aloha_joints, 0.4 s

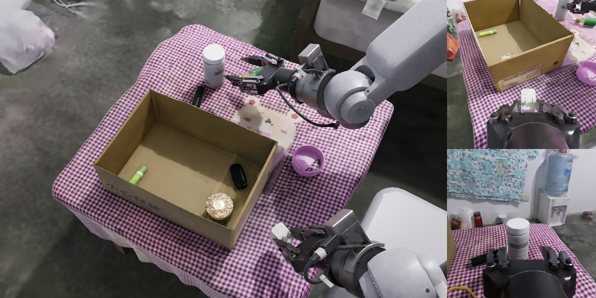R joints -19 66 -66 67 75 24 53, 627 -140 75, 91 -11 -39, -11 -99 1, 61. L joints 70 -41 16 -112 -50 22 -31, 349 152 65, 61 -22 -77, -34 -94 0, 26. Camera 284 457 869, 27 -43 -86, -85 -53 0
[1.223, -0.721, 0.287, -1.955, -0.869, 0.380, -0.540, 0.29, -0.336, 1.146, -1.144, 1.161, 1.312, 0.426, 0.921, 0.70]

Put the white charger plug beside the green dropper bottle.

[1.156, -0.733, 0.343, -1.977, -0.875, 0.428, -0.552, 0.13, -0.337, 0.951, -1.091, 1.500, 1.390, 0.229, 0.974, 0.71]
